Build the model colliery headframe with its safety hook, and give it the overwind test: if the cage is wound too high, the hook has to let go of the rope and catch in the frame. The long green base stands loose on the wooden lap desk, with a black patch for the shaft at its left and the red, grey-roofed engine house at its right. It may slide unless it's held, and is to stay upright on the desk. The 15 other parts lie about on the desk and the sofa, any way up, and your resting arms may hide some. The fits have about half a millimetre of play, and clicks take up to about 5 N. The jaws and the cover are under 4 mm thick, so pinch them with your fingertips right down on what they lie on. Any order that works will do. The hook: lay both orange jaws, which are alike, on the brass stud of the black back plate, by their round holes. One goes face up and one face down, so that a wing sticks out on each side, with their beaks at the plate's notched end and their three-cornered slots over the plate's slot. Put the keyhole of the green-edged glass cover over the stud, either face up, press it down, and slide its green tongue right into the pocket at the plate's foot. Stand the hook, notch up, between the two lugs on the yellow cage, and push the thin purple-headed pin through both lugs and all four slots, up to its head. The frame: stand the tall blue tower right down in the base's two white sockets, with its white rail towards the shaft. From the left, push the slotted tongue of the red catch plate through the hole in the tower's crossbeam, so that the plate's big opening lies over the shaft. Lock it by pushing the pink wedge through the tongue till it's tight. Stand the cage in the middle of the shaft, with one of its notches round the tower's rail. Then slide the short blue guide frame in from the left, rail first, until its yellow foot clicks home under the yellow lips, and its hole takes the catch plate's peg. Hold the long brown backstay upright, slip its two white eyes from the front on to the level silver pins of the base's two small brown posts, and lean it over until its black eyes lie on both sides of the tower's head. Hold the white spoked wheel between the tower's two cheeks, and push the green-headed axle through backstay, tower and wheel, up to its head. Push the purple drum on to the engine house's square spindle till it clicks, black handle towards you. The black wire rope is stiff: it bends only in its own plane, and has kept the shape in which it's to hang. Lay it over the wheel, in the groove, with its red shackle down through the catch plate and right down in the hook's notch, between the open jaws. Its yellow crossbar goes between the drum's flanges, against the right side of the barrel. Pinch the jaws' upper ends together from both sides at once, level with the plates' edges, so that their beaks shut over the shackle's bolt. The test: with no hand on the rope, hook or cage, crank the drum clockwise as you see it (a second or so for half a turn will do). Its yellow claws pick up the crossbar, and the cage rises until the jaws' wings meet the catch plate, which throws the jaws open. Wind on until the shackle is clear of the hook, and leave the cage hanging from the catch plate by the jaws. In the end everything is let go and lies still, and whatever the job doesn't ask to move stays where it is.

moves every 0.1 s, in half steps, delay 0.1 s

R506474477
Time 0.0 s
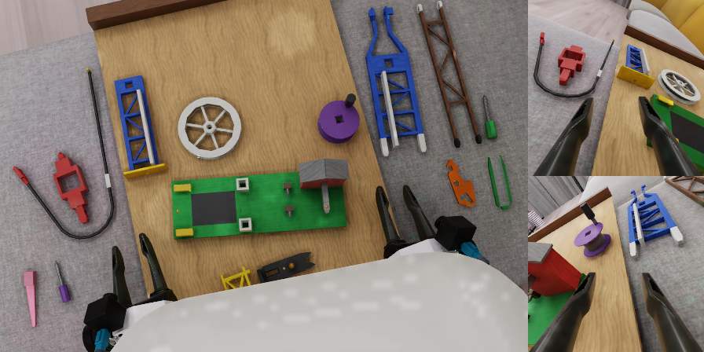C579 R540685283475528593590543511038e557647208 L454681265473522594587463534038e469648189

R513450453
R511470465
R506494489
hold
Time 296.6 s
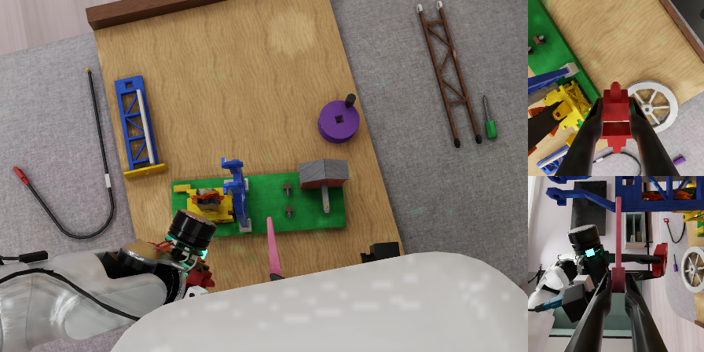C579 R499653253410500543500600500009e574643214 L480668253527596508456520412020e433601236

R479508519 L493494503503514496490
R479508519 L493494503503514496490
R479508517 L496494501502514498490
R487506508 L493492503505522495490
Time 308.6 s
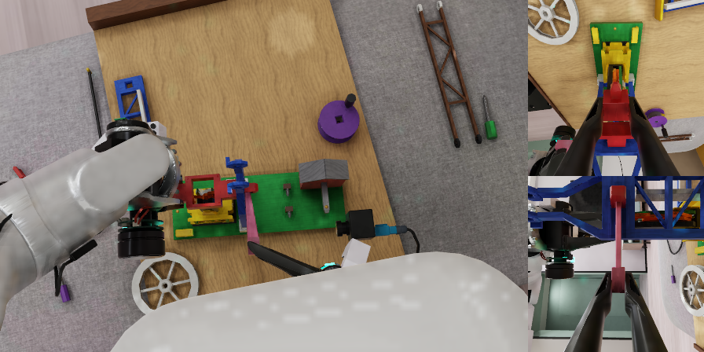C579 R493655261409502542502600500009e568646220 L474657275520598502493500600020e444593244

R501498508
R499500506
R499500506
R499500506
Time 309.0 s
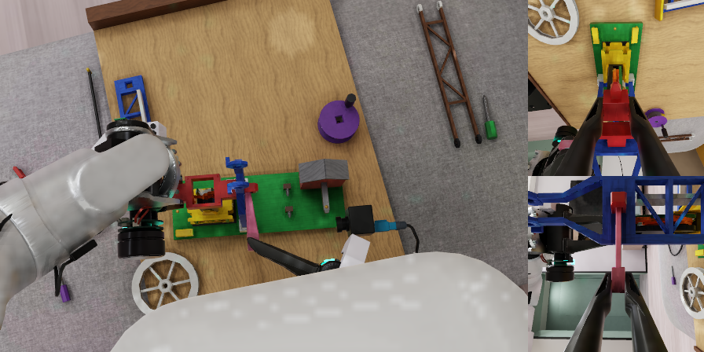C579 R493655262409502542502600500009e568646221 L474657275520598502493500600020e444593244

R499498506
R499498506
R499498506
R499500508
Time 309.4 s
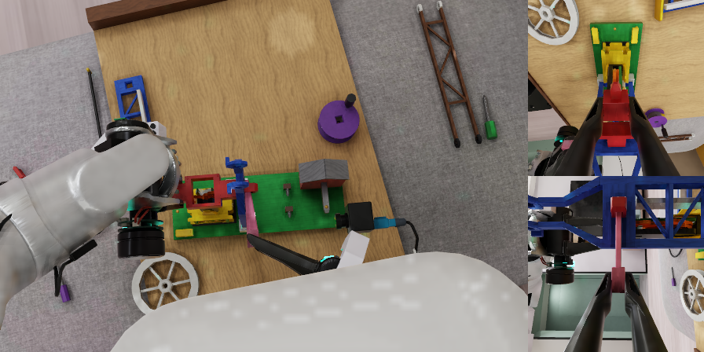C579 R493655263409502542502600500009e568646221 L474657275520598502493500600020e444593244

R499500508
R501498506
R501498506
R501498506
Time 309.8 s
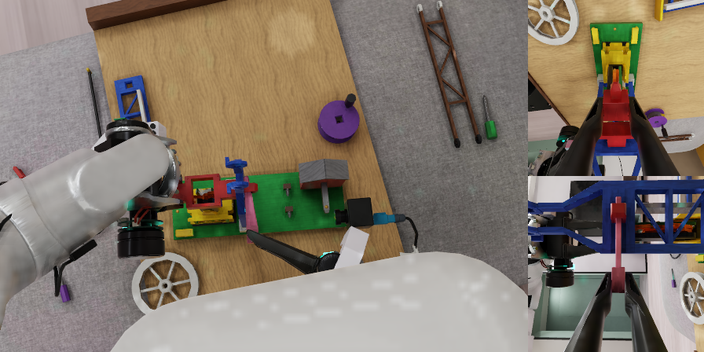C579 R493655264409502542502600500009e567646222 L474657275520598502492500600020e444593244

R501500506
R501500506
R499500506
R499498506
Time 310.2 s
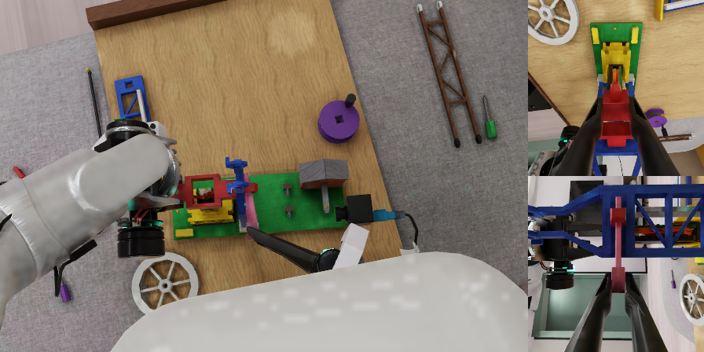C579 R493655265409502542502600500009e567646223 L474657275520598502493500600020e444593244

R501498506
R501500506
R499500506
R499498506
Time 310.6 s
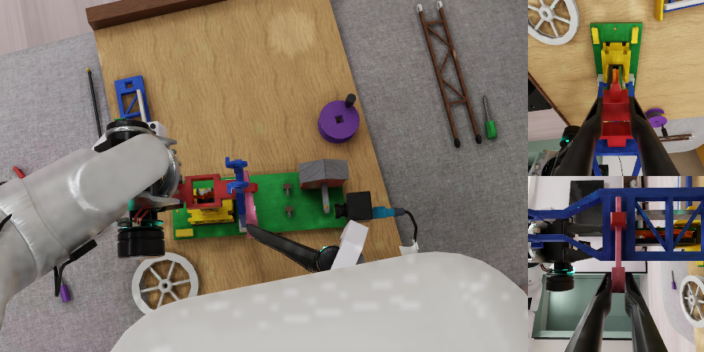C579 R493655266409502542502600500009e567646223 L474657275520598502492500600020e444593244

R501498508
R503498509
R501498506
R501500506
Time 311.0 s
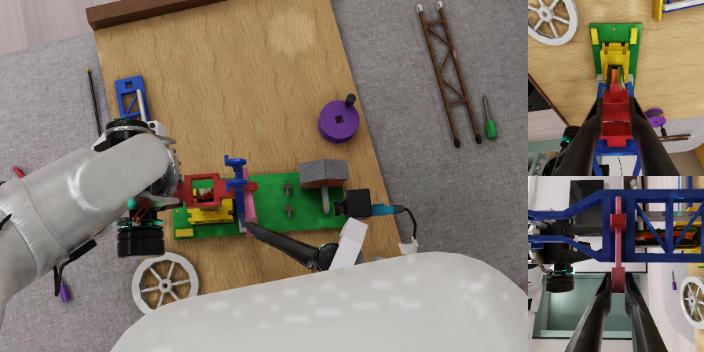C579 R493655267409502541502600500009e567646224 L474656276520598502492499600020e444593244

R501500504
R500500500
hold
hold
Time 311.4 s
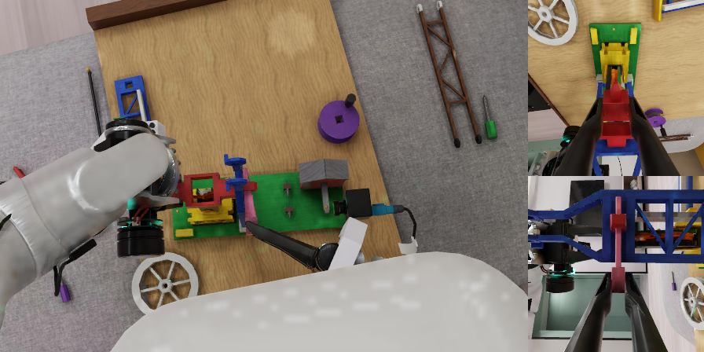C579 R493655267409502542502600500009e567646224 L474656276520598502492499600020e444593244

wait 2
R500500502500498500491
hold
R499500504
R501498506500504500491
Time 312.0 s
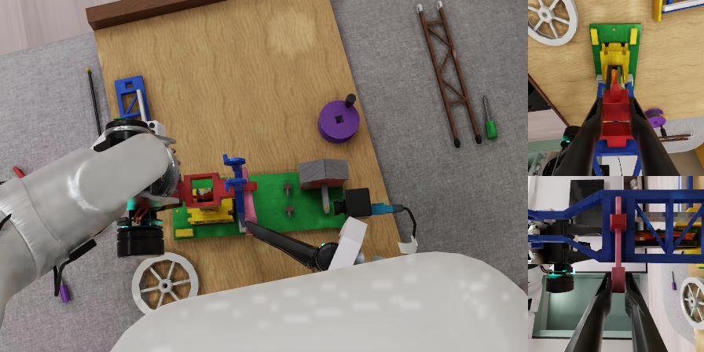C579 R492655267409502541502600500009e566646224 L474656276520598502492499600020e444593244

R503498509500508500491
R503498507500506500491
R503498507
R503498507
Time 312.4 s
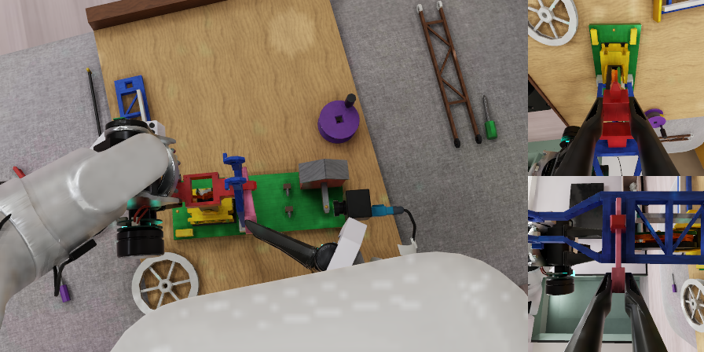C579 R492655267410502543502600499009e566646223 L474656276520598502492499600020e444593244

R503498507
R503498507
R503498507
R503498507
R503498505
R503498505502502500514 L503500496500500498514
R503498505502502500509 L503500496500500498509
R501500504502502500506 L500500500500500500507
L497498504
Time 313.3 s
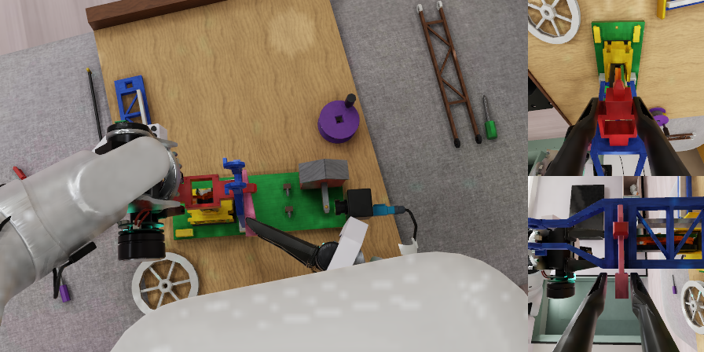C579 R493655268410502544502600500019e566646223 L475657275521598502493500600029e444593244

hold
hold
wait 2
R509500495 L496488501
R520498491 L494476501
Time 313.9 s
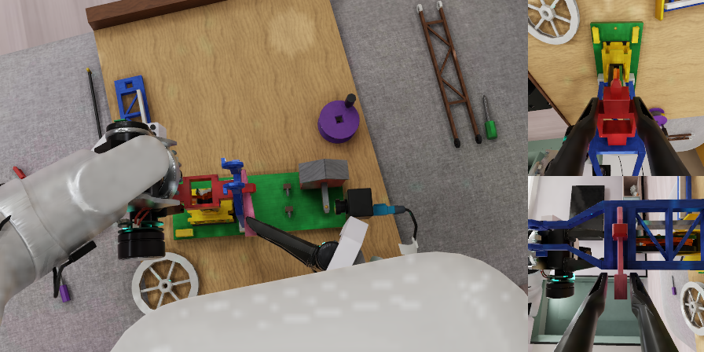C579 R493655268410502544502600500018e566646223 L474656275520598502492500600029e444592244

R515500492 L496482499
R517502492500500498500 L500484500499498496500
R524500489 L500482498497496493500
R528502488503500496500 L498480500499494494500
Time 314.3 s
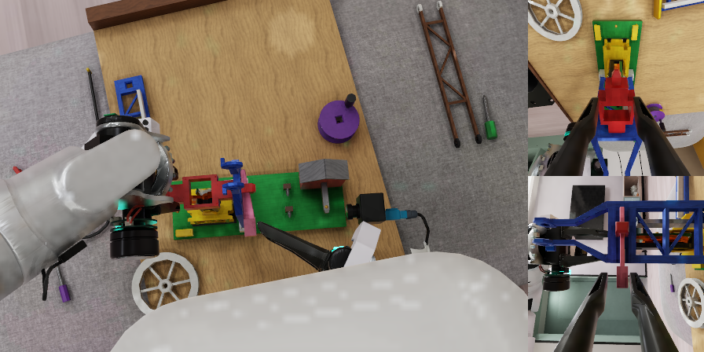C579 R497654266410502544502600501018e570645222 L474652275522598502491500600029e443590243

R526502490 L500482500499496494500
R525502496509500491500 L504486499496490487500
R529502498516498486500 L510490500493484481500
R526502500516498486500 L510494501494484483500
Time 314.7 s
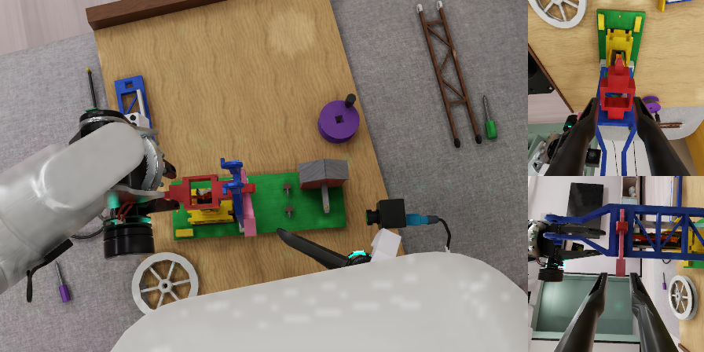C579 R502655265410503544507600507018e575643220 L475649275530596501485504599029e441589241

R526502502518498485500 L508494499495484481500
R528500504521498483500 L510492500493482479500
R524502504518500485500 L508494499492484483500
R524502502518500485500 L506494501492484483494
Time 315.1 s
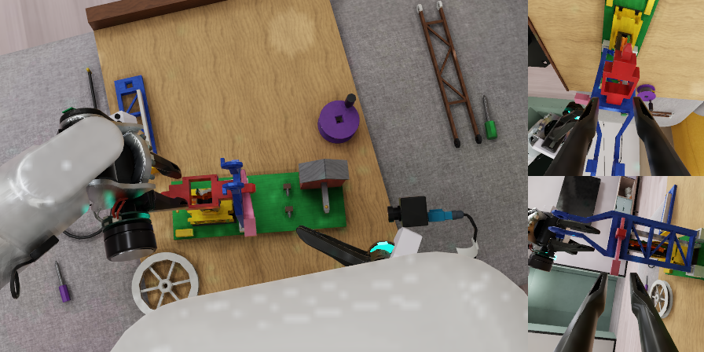C579 R507655265411507544518596521018e580640221 L477647275542591501475511596029e439590240

R526502502521498483500 L508492501491482478494
R524502504518498485500 L506494501493484481500
R524502504518500485500 L504494503492484483500
R528500504521500483500 L506492503493482481500
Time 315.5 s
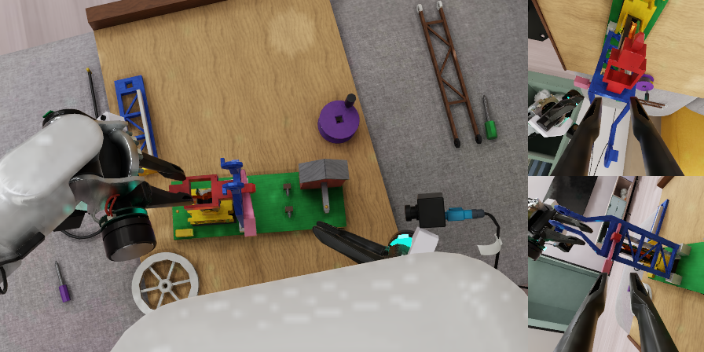C579 R512655266411511545529589535018e583637222 L478646275554584502465520592023e438591239

R524500502518498487500 L504492503494484483500
R524502502518498485500 L503490505492484483500
R528504504521498483500 L503488507491480478500
R524502504518498485500 L501490504495484481500
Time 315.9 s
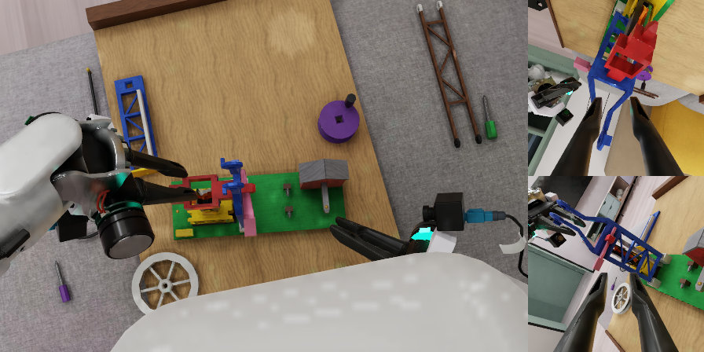C579 R518655267412514546538579548018e587633222 L479643276565576505458530585023e436592238

R524502504517500484500 L499492506494484483500
R528502504521500483500 L501488508491480480500
R524502504518500485500 L499490508492482483500
R524502502517498484500 L499490508494484483500
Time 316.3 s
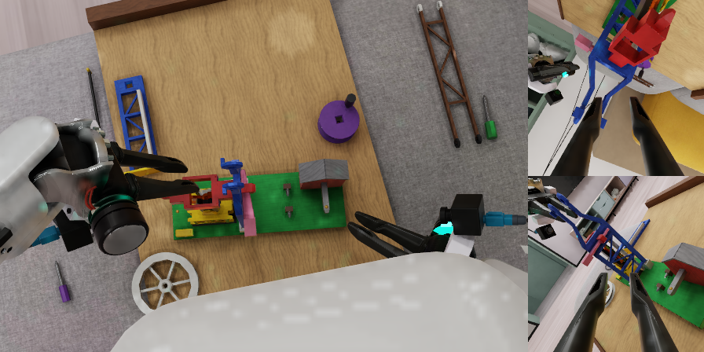C579 R523655268414517548546566559018e590630222 L480641277574567511452541578023e434593236

R528502502521498483500 L499488510493482481500
R524502504518498485500 L499490510492482483500
R524504504517500484500 L499490510492484483500e489520490
R528502504521500483500 L500488510491482480500e489522490
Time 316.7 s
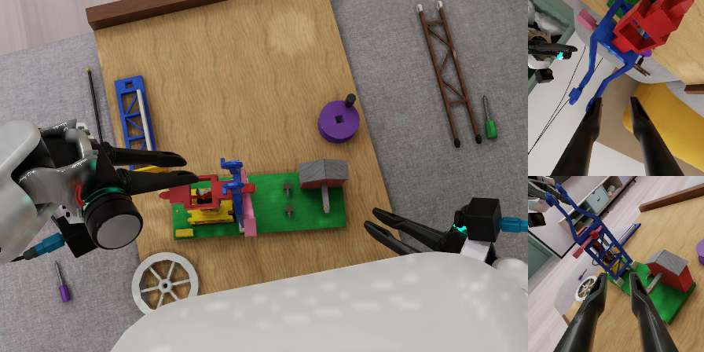C579 R528655269415520549552552568018e592626222 L480638279580557517449551570023e433595235

R526504504518500485500 L499492508491484482500
R526504504519500483500 L503492509491486482500
R528502504521500481500 L507490509489484480500
R524502504517498484500 L507492507489486482500
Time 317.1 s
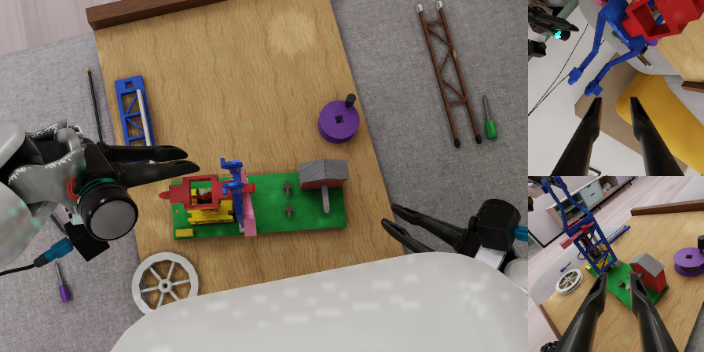C579 R533656270418522552557534575018e594623223 L481636281585547523449562560023e431598234

R524504504517498484500 L505492507489488482500
R528502504521500483500 L506492511487486480500
R526502504518500485500 L507494509489488482500
R526502504518498485500 L507494509489488482500e498520498
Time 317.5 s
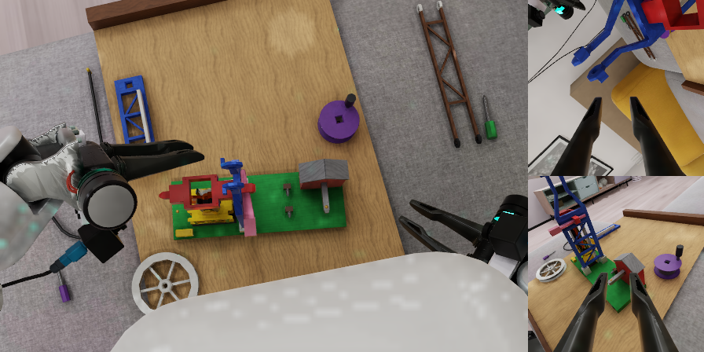C579 R538656271420524555559517579018e596620223 L482634283589537527454574549023e431600234

R528502504521500481500 L506492511487486480500e499522496
R524504504518500485500 L503496509487486482500
R512502500507500493500 L502494512485484480500
R504502499 L502492516483482475500
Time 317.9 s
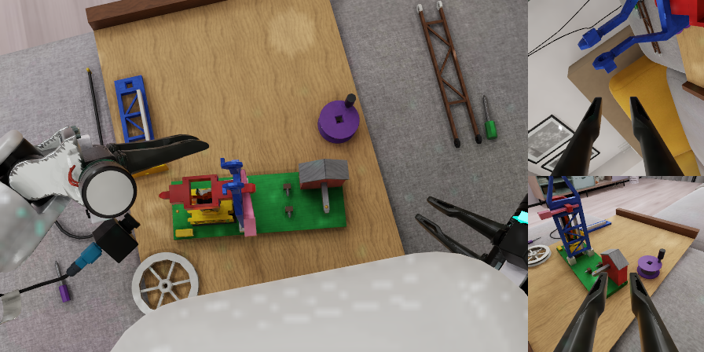C579 R542656272422525557559500581018e597617223 L483632285590527533461584537023e431603234

L499494518482480473500
L499496520480478475500
L497496522480478475500
L495496521480480475500
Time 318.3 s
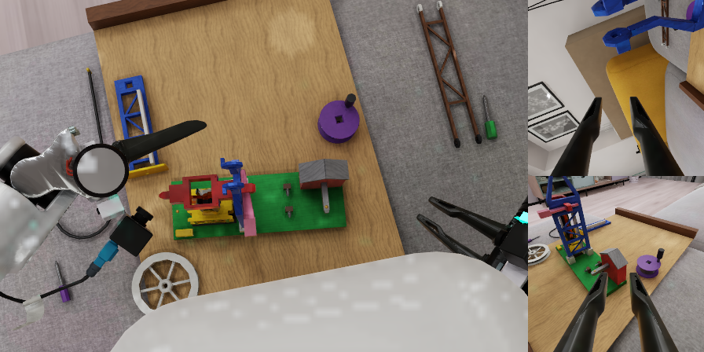C579 R543656272422525558559500580018e597617223 L483630289588515544474594520023e432605234

L493500521480480475500
L491502521480478475500
L489506523479478477500
L489506523479478477500
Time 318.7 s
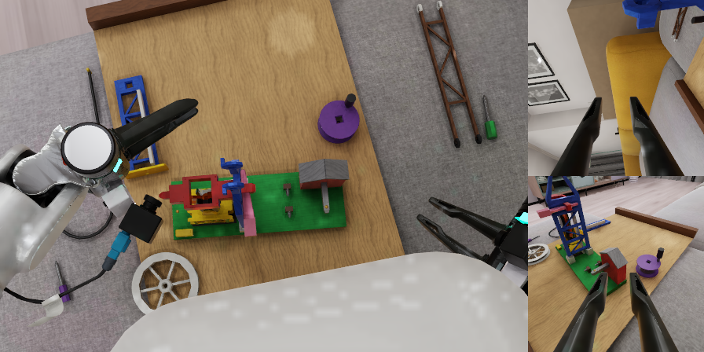C579 R543656272422525558559500580018e597617223 L481629294583507556490599502023e432608234

L487508520479478477500
L485510520479478477500
L483512522477478476500
L483514520477478476500
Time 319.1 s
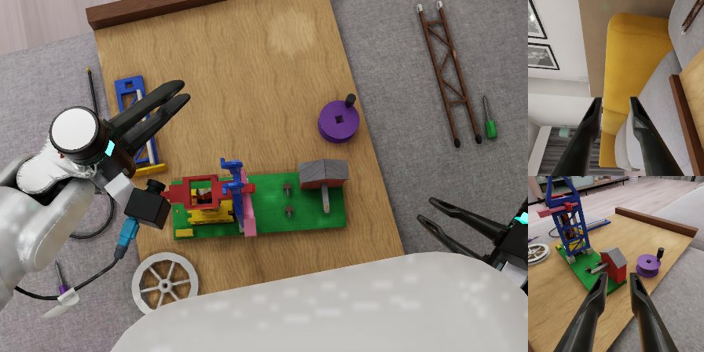C579 R543656272422525558559500580018e597617223 L478631299573503568509599487023e433611233

L490510511488488488500
L490512511488490488500
L483514516483482481500
L488514510486486486500
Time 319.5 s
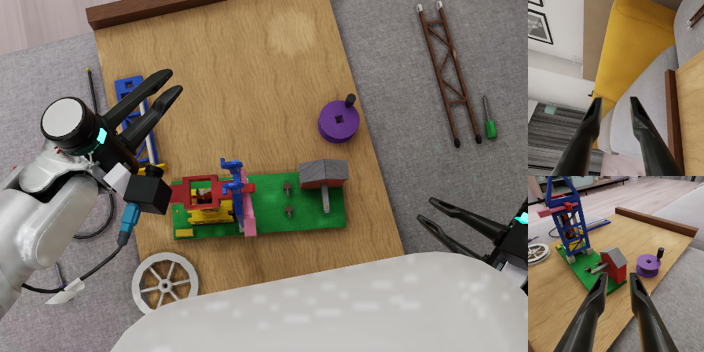C579 R543656272422525558560500580018e597617223 L475633302565502576523595477023e433613233

L489514508486488488500
L484518512482484483500
L487516508486486488500
L487516506486486488500
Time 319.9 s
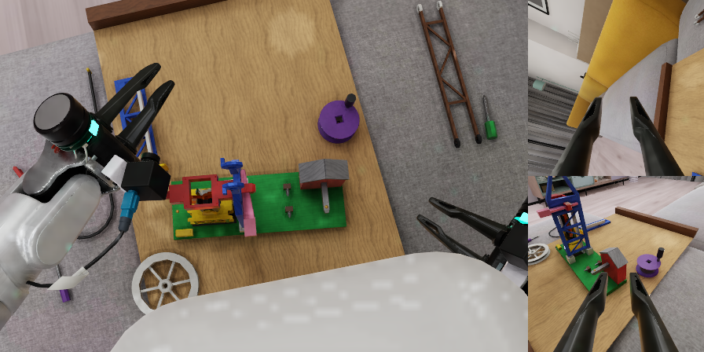C579 R543656272422525558560500580018e597617223 L472636304557505582536589470023e434615233

L485520508482484483500
L487518508486488486500
L487520506486488486500
L483522506482484485500
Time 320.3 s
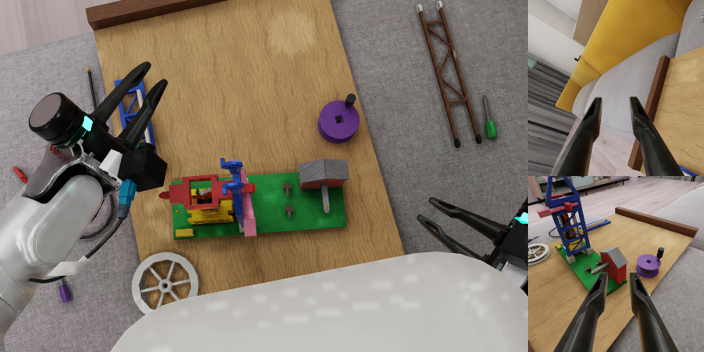C579 R543656272422525558560500580018e597617223 L469639306549508587548581465023e434617233

L485522506484486487500
L487520504486486486500
L485524504482484485500
L488524502484486485500
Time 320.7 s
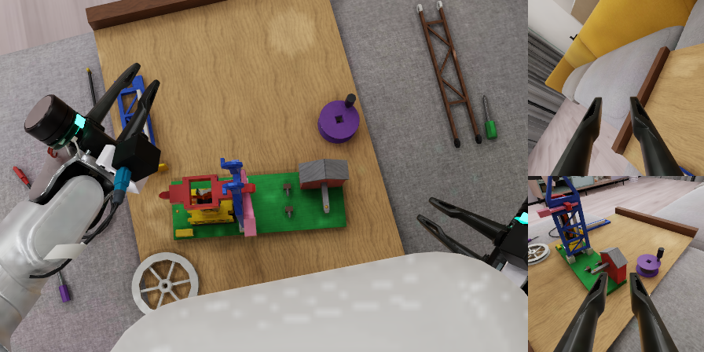C579 R543656272422525558560500580018e597617223 L466643307541514590560571462023e435618232

L488524502484486485500
L486528500482486485500
L488524500484488487500
L488526500484486487500
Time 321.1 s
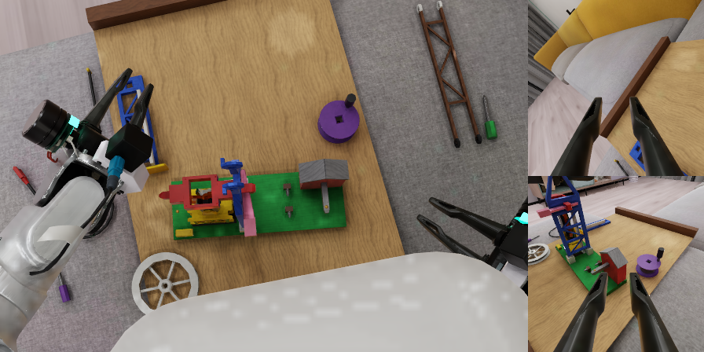C579 R543656272422525558560500580018e597617223 L463648307533521592571559461023e435620231

L488528498484484485500
L488528496484486485500
L488526496484486485500
L488528496484486485500
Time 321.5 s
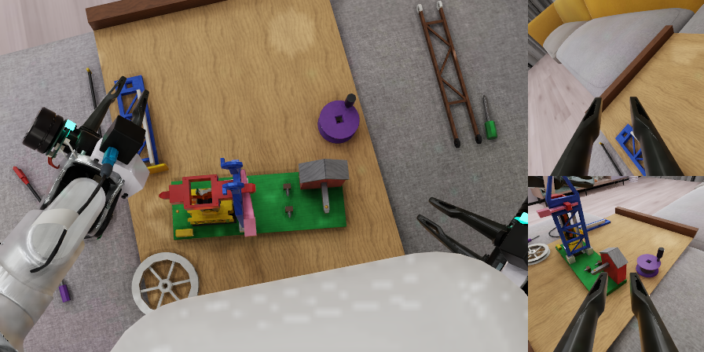C579 R543656272422525558560500580018e597617223 L460653307526528592580547463023e436622231

L489528494484486485500
L489528492484486485500
L491528493484486485500
L491530493482486485500
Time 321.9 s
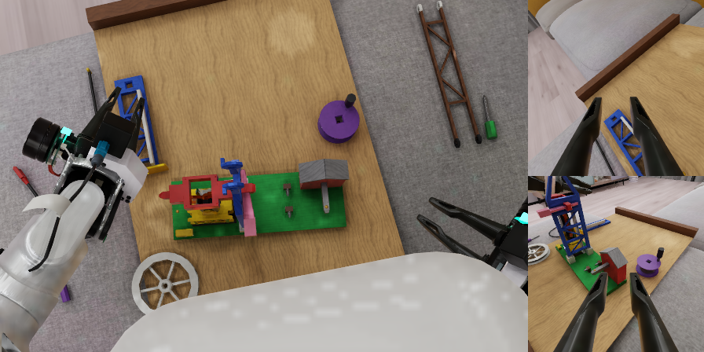C579 R543656272422525558560500580018e597617223 L458658306520537591588533467023e437624230

L491530493482486485500
L491530491484486485500
L494530489484486485500
L497518493491492493500
